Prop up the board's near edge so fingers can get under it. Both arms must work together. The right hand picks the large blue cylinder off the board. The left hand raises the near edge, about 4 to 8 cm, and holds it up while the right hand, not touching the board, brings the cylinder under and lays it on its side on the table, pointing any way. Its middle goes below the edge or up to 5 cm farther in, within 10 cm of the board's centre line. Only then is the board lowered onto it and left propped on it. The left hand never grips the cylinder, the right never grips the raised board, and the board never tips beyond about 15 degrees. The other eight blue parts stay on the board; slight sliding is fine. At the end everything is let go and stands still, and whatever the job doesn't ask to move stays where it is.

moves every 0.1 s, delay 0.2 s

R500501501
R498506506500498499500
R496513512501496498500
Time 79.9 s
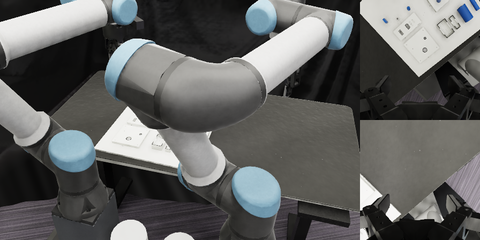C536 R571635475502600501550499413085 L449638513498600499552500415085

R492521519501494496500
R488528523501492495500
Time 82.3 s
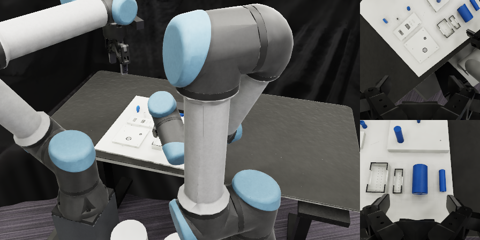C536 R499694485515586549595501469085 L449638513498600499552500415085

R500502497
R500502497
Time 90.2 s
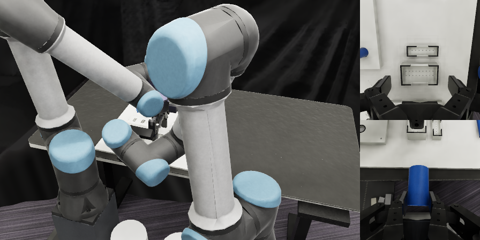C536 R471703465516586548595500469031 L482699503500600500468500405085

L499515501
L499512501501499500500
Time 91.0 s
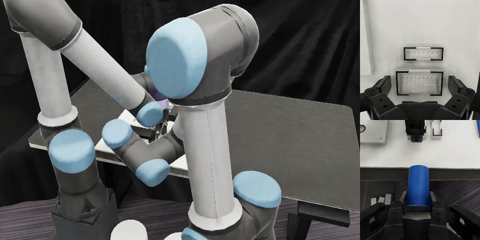C536 R471703465516586548595500469031 L481708503500600501469501405085

L500496501499500500500
L500495501498500500500
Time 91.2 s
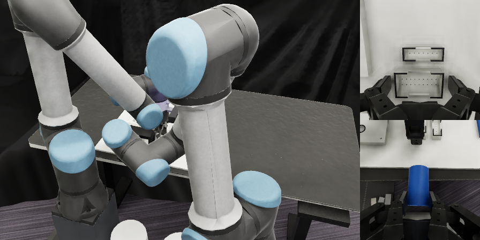C536 R471703465516586548595500469031 L481709503500600501469501405085

L500494501498500501460
L501494501498500501460
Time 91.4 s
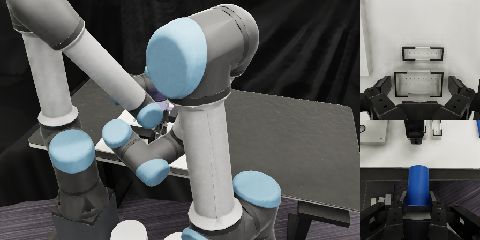C536 R471703465516586548595500469031 L481708503500600500469500405085

L501493501498500501460
L501493501497500500460
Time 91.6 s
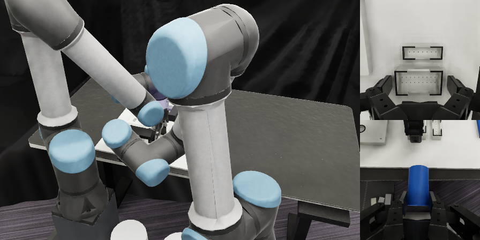C536 R471703465516586548595500469031 L481707503499600499469499405074

L501489501495500501460
L501487502494500501460
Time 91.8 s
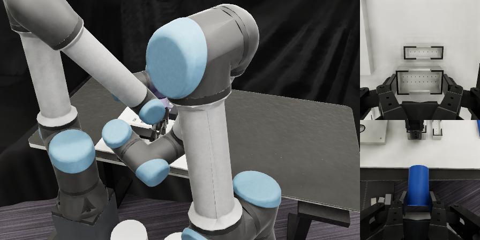C536 R471703465516586548595500469031 L481707503498600498469497405064

L501483502493500502460
L501481502493500502490
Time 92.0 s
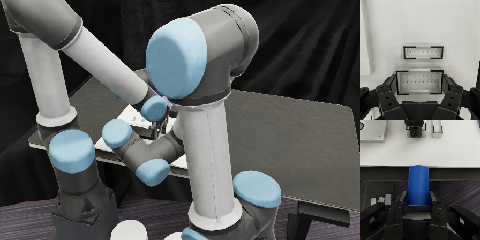C536 R471703465516586548595500469031 L481705503498600495469494405064

L502480503493500502490
L502481503493500502490
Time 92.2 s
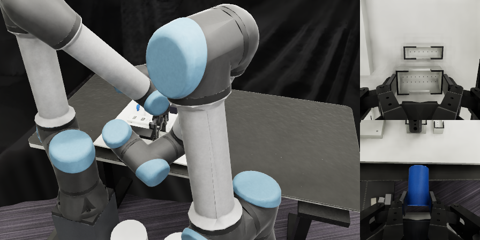C536 R471703465516586548595500469031 L481702503496599490469490406064

L502485503495499501490
L501489502496499501490
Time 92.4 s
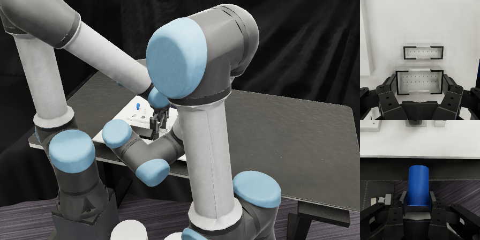C536 R471703465516586548595500469031 L481699503495599486469485406064

L501494501
L501496501
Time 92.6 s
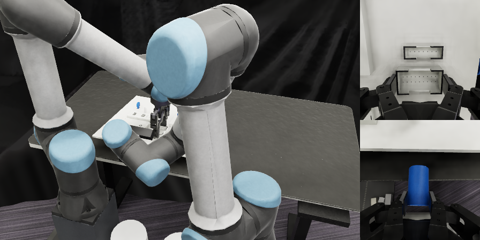C536 R471703465516586548595500469031 L481697504494598483469482407064

hold
hold
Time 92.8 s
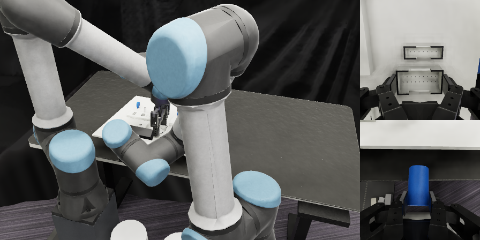C536 R471703465516586548595500469031 L481696504493598482470481407064

hold
R501501505
R503501509
R504502514
R504501515
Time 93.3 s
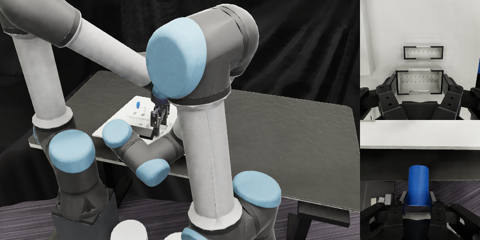C536 R471704465516586548595500469031 L481695504493598481470480407064

R504501517
R503500512
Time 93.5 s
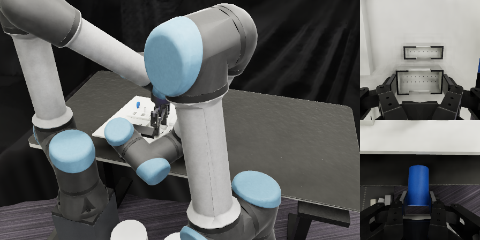C536 R472704468516586548595500469031 L481695504493598481470480407064

R502500512
R502500513
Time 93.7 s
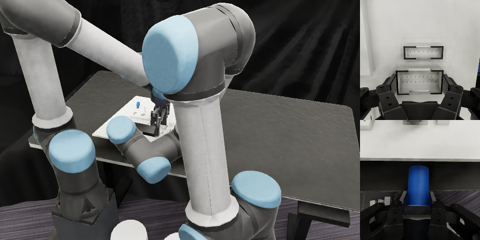C536 R473704470516586548595499469031 L481695504494598481470480407064

R504501517
R502500512
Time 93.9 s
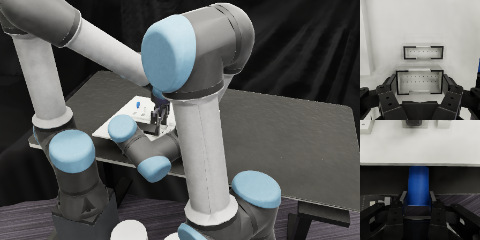C536 R474705472516586548595499469031 L481695504494598481470480407064

R502501510
R501501510
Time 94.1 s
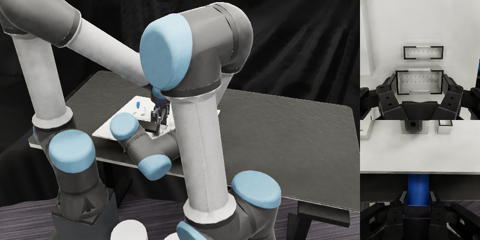C536 R475705475516586548595499469031 L482695504494598481470480407064

R502503511
R500502509
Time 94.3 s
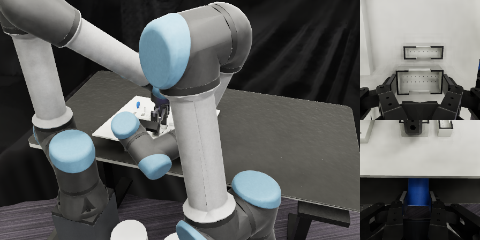C536 R475705476516586548595499469031 L482695504494598481470480407064

R500501505
R499500504
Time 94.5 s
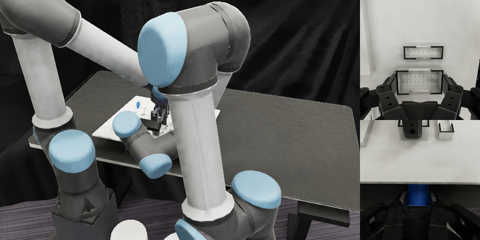C536 R476706478516586548595499469031 L482695504494598481470480407064

R499499502500500500521
R499499502500500500521
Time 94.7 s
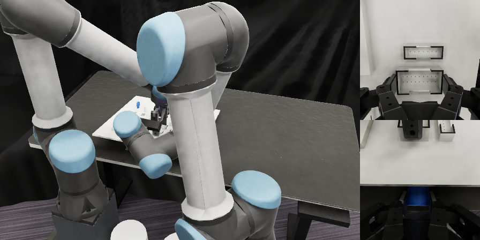C536 R476706478516586548595499469031 L482695504494598481470480407064

R499499501500500500521
R498499502501500501515
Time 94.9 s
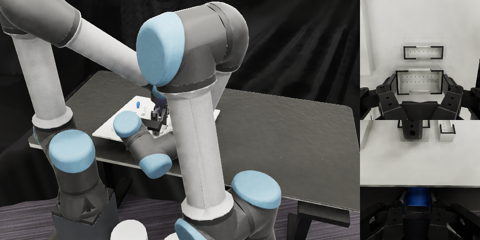C536 R476706478516586548595499469034 L482695504494598481470480407064

hold
hold
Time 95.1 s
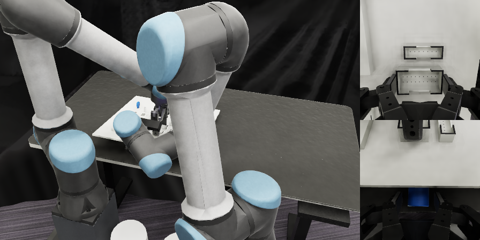C536 R476706479516586548595499469050 L482695504494598481470480407064

hold
hold
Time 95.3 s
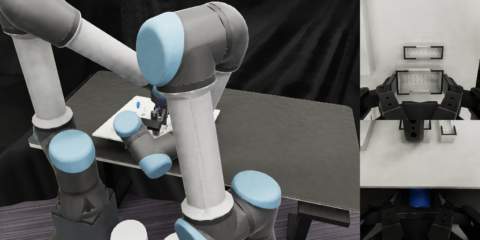C536 R475706479516586548595500469051 L482695504494598481470480407064

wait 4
R499498498
R499497496
R497493491
R496491486
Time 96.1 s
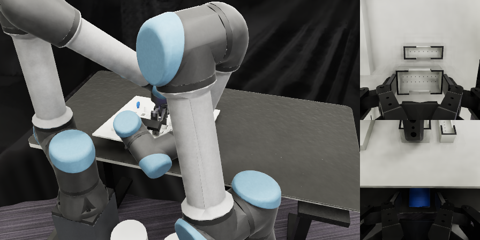C536 R475706479516586548595500469051 L482695504494598482470480407064

R494487480
R493486477
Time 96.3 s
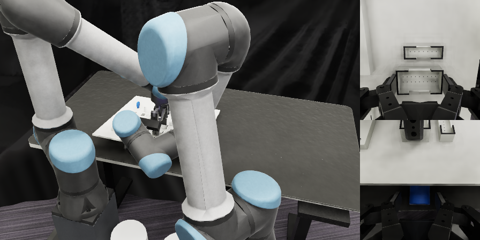C536 R475705477516586548595500469051 L482695504494598482470480407064

R493486477
R494488480
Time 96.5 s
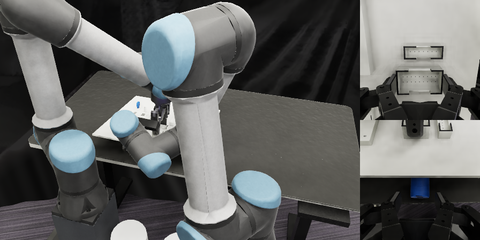C536 R474702474516586548595500469051 L482695504494598482470480407064

R497492486
R498495490
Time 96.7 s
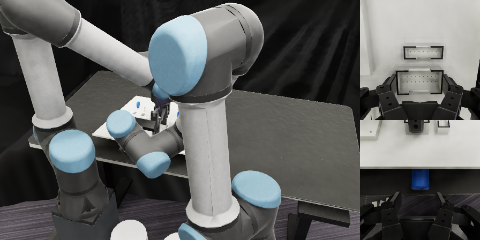C536 R472700470516586548595500469051 L482695504494598482470480407064

R499498495
R500499496
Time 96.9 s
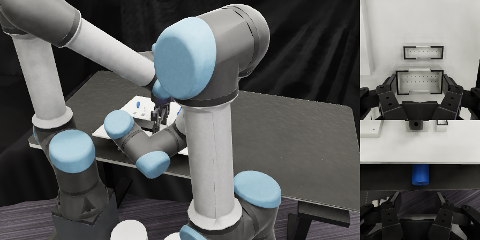C536 R472699468516586548595500469051 L482695504494598482470480407064

R500499498
R500499498
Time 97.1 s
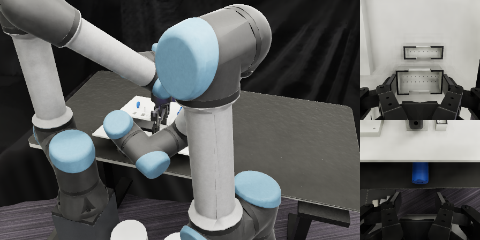C536 R472698468516586548595500469051 L482695504494598482470480407064

hold
hold
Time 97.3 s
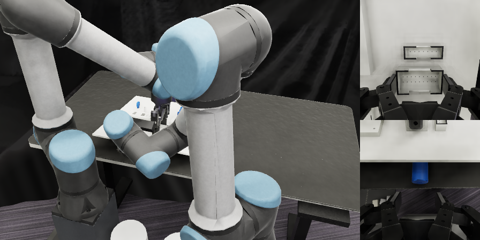C536 R472698468516586548595500469051 L482695504494598482470480407064

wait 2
L500503500501500499490
L499505499
L499505499502500499490
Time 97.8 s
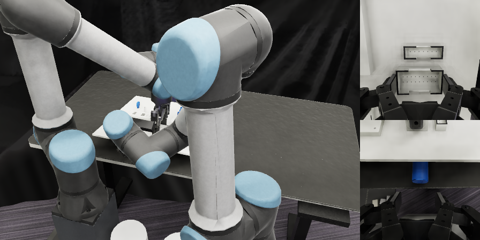C536 R472698467516586548595500469051 L482695504494598482470481407064

L499505498
L499505498502501500490
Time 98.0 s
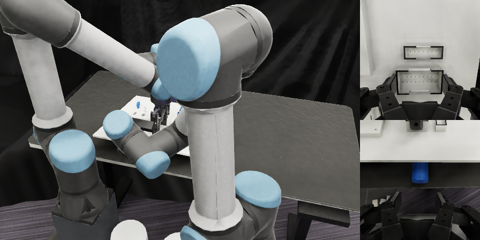C536 R472698467516586548595500469051 L482696504495598483470482406064

L499506498
L499506497502501500490
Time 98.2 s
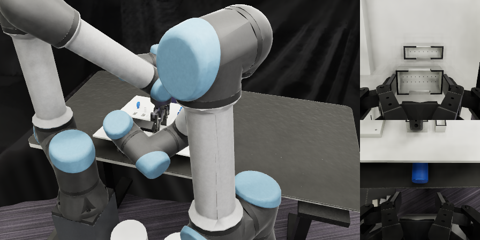C536 R472698467516586548595500469051 L482697504495599484470483406064

L499506497
L498505497
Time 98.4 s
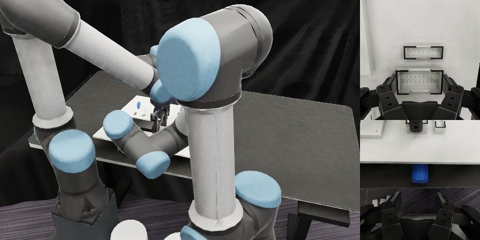C536 R472698467516586548595500469051 L482697504495599485469484406064

L498504498
L498504498
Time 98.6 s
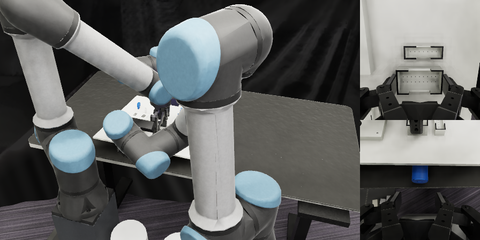C536 R472698467516586548595500469051 L482698504496599486469486406064

L498505498501500501490
L498505498
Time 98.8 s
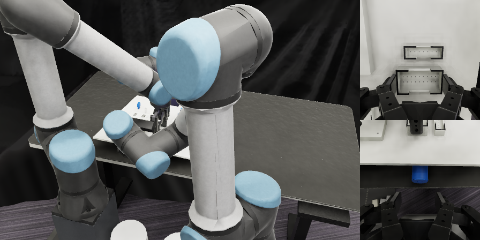C536 R472698467516586548595500469051 L482698504496599486469486406064

L498506497
L499505498501500500490
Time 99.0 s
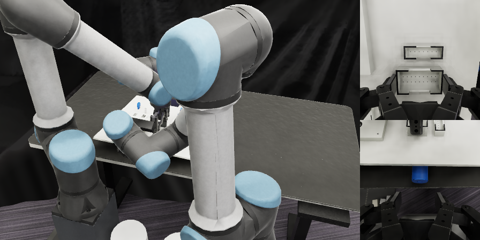C536 R472698467516586548595500469051 L482699504496599487469486406064

L498506497
L498505498
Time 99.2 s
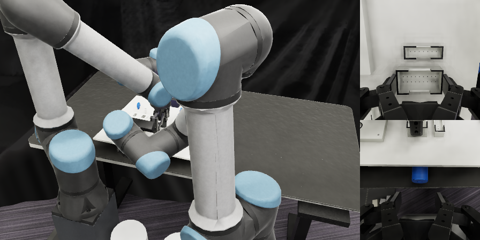C536 R472698467516586548595500469051 L482699504496599488469487406064

L498505497
L499505498500501500490
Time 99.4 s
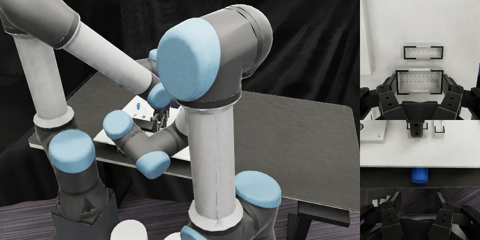C536 R472698467516586548595500469051 L482700504496599489469488406064

L499505498
L498504498
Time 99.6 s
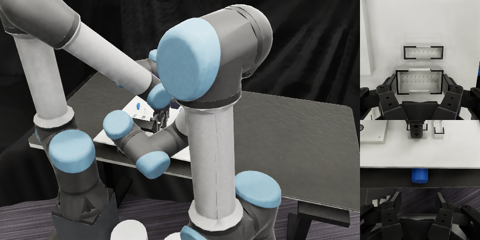C536 R472698467516586548595500469051 L482700504497599489469488406064

L498503497
L498503497
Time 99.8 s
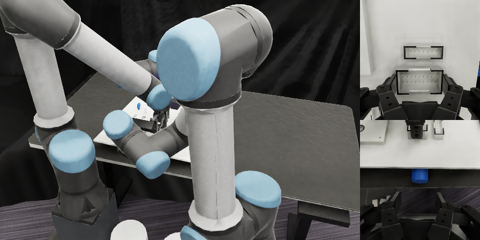C536 R472698467516586548595500469051 L482700504497599489469489406064

L498503498
L498503498
L498503498
L498502498
L498502498
L498502498500500501521
L498503498500500501521
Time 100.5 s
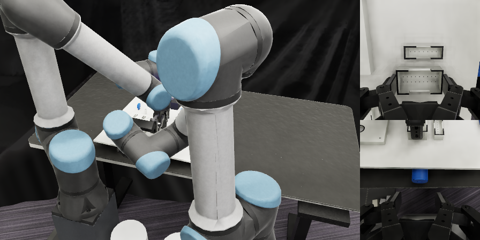C536 R472698467516586548595500469051 L482700504497599489469489406064

L498502498500500501521
L498502498500500501514
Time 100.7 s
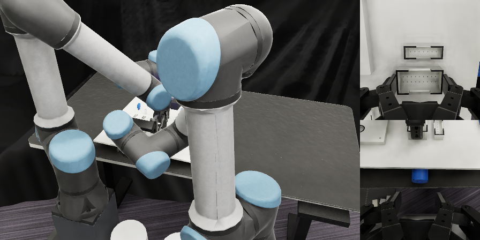C536 R472698467516586548595500469051 L482701504497599489469489406067

L499501499
hold
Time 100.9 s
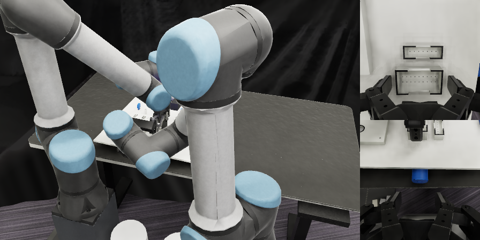C536 R472698467516586548595500469051 L481701504497599489469489406084

hold
hold
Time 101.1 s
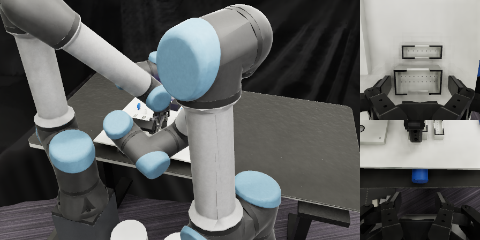C536 R472698467516586548595500469051 L481701503496599489469489406085

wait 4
L500497500
L500493500
L501484502
L502477503
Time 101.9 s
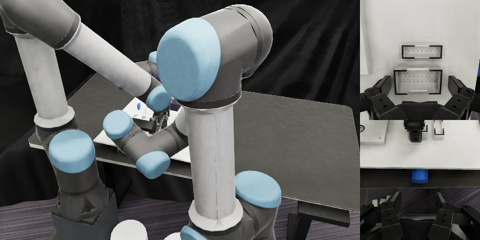C536 R472698467516586548595500469051 L481701503496599490469489406085

L502465505
L501458505
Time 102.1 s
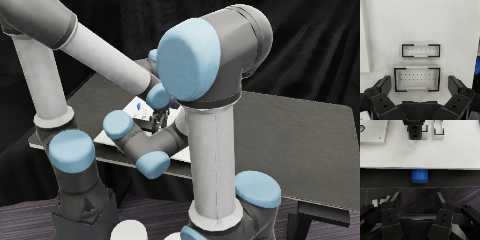C536 R472698467516586548595500469051 L481698503496599489469489406085

L502452506
L502452506
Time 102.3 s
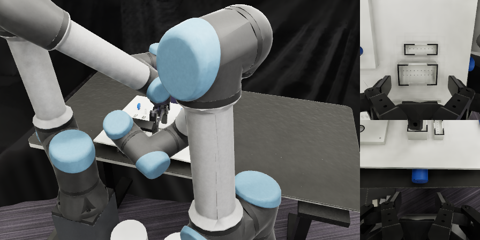C536 R472698467516586548595500469051 L482692504496599489469489406085

L502459506
L500466505
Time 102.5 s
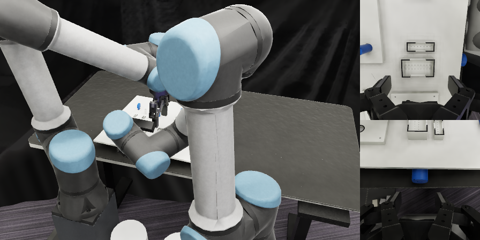C536 R472698467516586548595500469051 L482684505496599489469489406085

L500478503
L500484503
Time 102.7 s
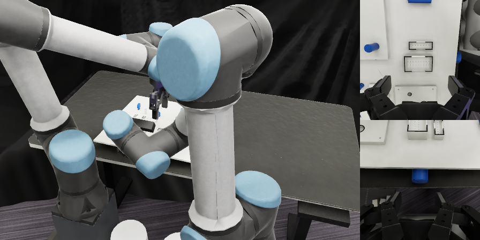C536 R472698467516586548595500469051 L482677506496599489469489406085

L500492502
L500495502
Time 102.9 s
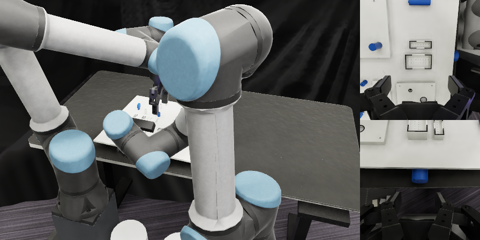C536 R472698467516586548595500469051 L482673506496599489469489406085

L499498501
L499498501
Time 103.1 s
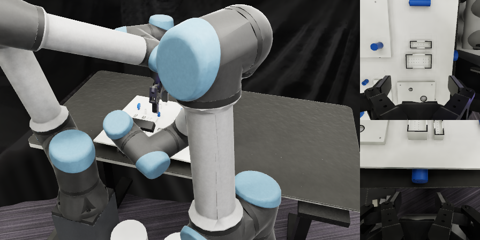C536 R472698467516586548595500469051 L482672506496599489469489406085

hold
hold
hold
